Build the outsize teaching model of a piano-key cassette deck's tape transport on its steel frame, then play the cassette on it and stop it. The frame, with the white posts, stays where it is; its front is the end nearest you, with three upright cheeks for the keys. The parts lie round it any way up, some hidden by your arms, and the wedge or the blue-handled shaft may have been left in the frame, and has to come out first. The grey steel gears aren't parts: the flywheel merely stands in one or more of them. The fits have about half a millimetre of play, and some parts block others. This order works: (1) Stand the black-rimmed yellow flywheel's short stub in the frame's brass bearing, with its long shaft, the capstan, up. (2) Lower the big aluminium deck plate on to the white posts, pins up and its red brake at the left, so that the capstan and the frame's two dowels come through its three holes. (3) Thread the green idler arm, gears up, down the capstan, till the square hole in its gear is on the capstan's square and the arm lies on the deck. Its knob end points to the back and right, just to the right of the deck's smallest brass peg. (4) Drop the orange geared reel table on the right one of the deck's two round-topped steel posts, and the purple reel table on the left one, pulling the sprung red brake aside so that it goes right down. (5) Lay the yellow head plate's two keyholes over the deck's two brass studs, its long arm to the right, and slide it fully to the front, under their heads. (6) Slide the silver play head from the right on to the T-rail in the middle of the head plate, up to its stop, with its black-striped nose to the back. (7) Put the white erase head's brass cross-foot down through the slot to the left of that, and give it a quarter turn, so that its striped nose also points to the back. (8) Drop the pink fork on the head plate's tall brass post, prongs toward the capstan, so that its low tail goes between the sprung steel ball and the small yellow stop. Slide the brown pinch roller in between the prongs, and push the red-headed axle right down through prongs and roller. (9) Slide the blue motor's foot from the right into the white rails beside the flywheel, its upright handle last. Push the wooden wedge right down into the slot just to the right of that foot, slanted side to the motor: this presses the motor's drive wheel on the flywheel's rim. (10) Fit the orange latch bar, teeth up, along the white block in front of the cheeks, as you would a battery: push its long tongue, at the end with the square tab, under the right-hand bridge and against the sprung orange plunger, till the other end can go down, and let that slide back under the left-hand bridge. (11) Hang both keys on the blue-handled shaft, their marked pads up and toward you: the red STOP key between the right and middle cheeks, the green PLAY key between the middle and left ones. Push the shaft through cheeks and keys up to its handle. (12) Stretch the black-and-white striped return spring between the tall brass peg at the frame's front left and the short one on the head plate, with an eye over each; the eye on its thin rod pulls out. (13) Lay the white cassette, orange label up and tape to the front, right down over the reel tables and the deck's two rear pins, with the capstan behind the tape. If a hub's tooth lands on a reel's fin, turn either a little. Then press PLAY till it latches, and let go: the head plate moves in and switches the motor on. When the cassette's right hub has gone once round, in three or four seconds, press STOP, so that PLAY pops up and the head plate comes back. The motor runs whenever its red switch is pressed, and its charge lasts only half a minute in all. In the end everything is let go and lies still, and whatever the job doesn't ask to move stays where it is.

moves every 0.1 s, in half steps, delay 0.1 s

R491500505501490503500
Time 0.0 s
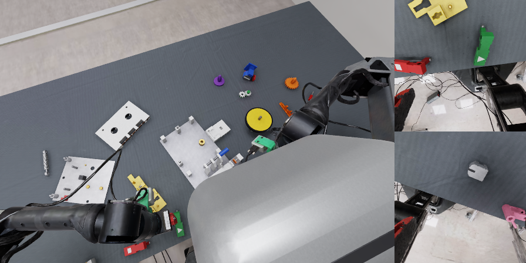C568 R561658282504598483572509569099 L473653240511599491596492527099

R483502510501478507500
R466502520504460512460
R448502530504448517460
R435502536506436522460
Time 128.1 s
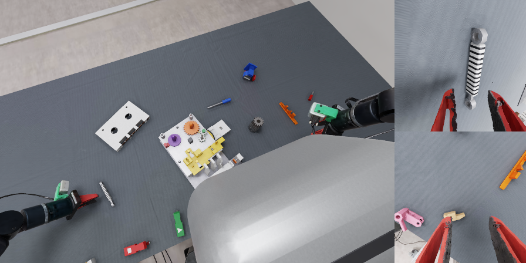C568 R600651315482597518547492588031 L408685261552580532561440552034

L498478540447514543500
L503480545449516539500
L505482545452514536500
L502486536465508527500
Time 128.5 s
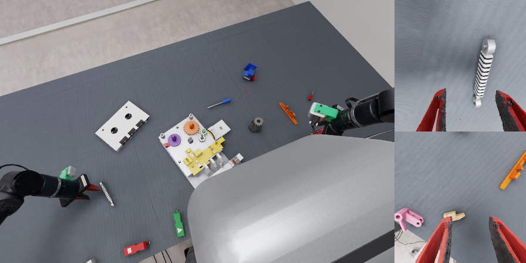C568 R600651315482597518547492588031 L407683265527596493577483562041

L504488528478506517500
L499490513490502509500
L495490507
L493490501
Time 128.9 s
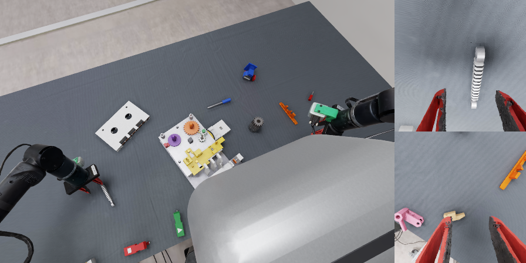C568 R600651315482597518547492588031 L408682269516596478581500559041

L491490501
L489490500
L489490500
L494494500
L494496498
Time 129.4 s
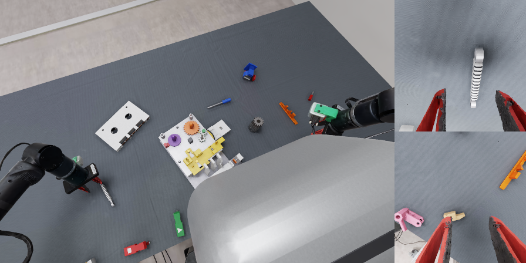C568 R600651315482597518547492588031 L408681270515597479580500559041

L497498497
hold
hold
hold
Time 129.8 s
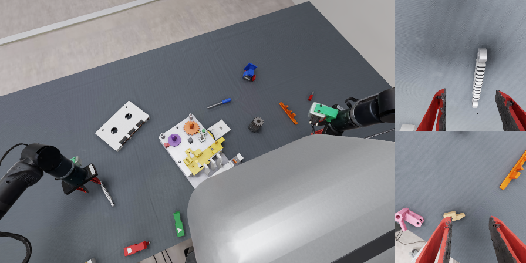C568 R600651315482597518547492588031 L407681270515597479580501560041

hold
L504500500507500505500
L509498499513500510500
L517496496522502514494
L522496494527502518494
L519498491522502516500
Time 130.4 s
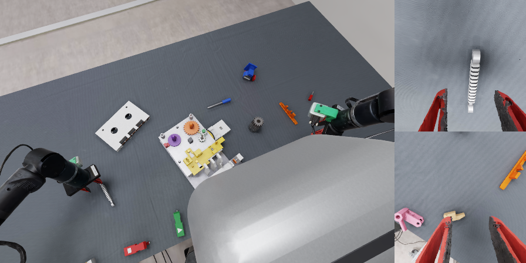C568 R600651315482597518547492588031 L409680271507599490579500561038

L515500489515502511500
L507502494508500506500
L504502495
hold
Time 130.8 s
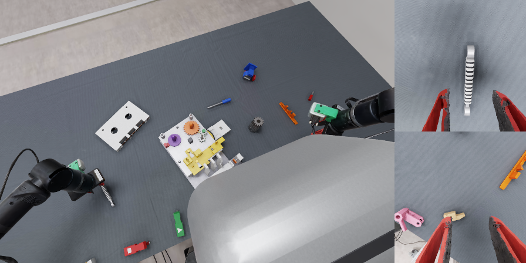C568 R600651315482597518547492588031 L411680269500600500579500561036

hold
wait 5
L502522501500502500492
L502544501500502500492
L503556499499502497495
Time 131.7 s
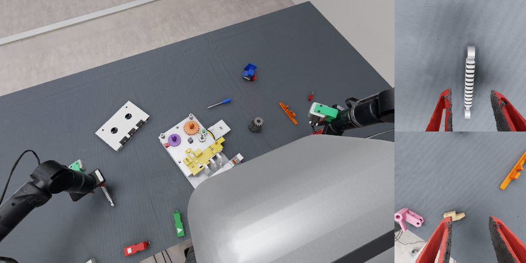C568 R600651315482597518547492588031 L411682269500600500579500561030

L504552502
L505538504
L505530504
L504516506
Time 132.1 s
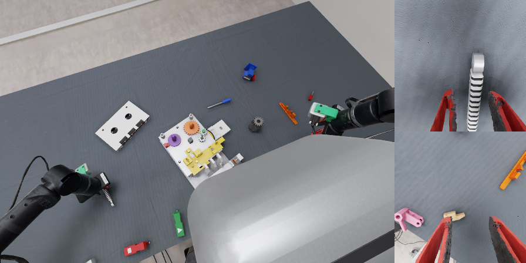C568 R600651315482597518547492588031 L411691268501600500579499561028

L503506503
L502500505502502501472
L502500505502502501472
L501500503500502500485
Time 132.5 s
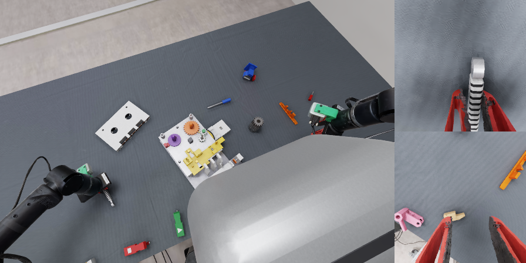C568 R600651315482597518547492588031 L411692269501600500579499561012

L501500503500500500491
L504500502500500500491
L504500502500500500491
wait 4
L504486502
L507470503498498499491
R481494499502498505500 L532454518496490494491
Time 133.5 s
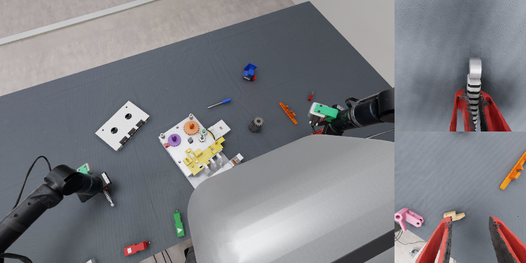C568 R600651315482597518547492588031 L412691269500600500579500561010

R462486497502496510500 L552446530496480490491
R426472495503488519500 L580434548495478487491
R396462494505482524500 L592424554492476484491
R377454494506480528500 L596420560492474484491
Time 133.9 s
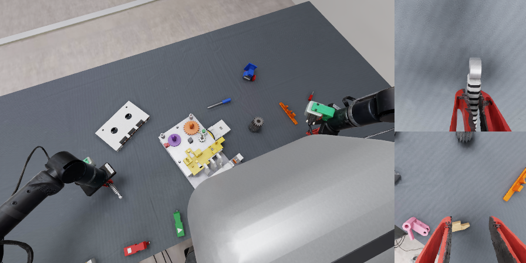C568 R591648315474595519545495589031 L423681275508600496568497573010

R369450493507478531500 L595420559492474484491
R367450492507476531500 L595422557492474484491
R366450489507476531500 L593422556491472485491
R366450489507476531500 L593422556491474485491
